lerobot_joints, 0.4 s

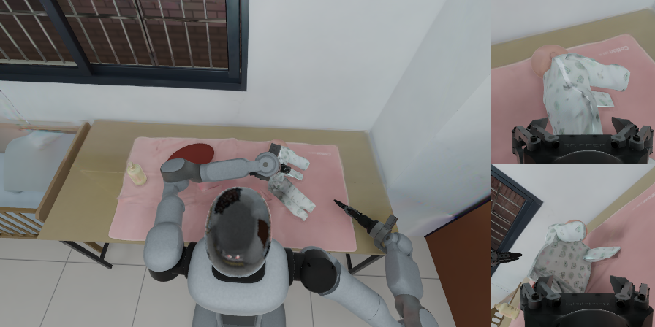R joints -117 30 62 89 88 -31 -52, 381 -435 192, 73 64 -25, 23 -57 -79, 80. L joints -6 -77 46 -98 -131 27 -82, 522 -148 255, 54 -25 -80, -36 -93 5, 92. Camera -190 -15 1308, 56 2 -83, 6 -100 2
{"right_j1.pos": -117.0, "right_j2.pos": 30.2, "right_j3.pos": 61.8, "right_j4.pos": 89.2, "right_j5.pos": 87.8, "right_j6.pos": -30.7, "right_j7.pos": -51.7, "right_grip.pos": 78, "left_j1.pos": -6.1, "left_j2.pos": -76.9, "left_j3.pos": 46.5, "left_j4.pos": -97.8, "left_j5.pos": -131.5, "left_j6.pos": 26.8, "left_j7.pos": -81.7, "left_grip.pos": 90}

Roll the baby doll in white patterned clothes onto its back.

{"right_j1.pos": -117.0, "right_j2.pos": 30.2, "right_j3.pos": 61.7, "right_j4.pos": 89.1, "right_j5.pos": 87.8, "right_j6.pos": -30.7, "right_j7.pos": -51.7, "right_grip.pos": 78, "left_j1.pos": -7.0, "left_j2.pos": -79.2, "left_j3.pos": 53.2, "left_j4.pos": -89.8, "left_j5.pos": -127.9, "left_j6.pos": 25.4, "left_j7.pos": -72.5, "left_grip.pos": 89}
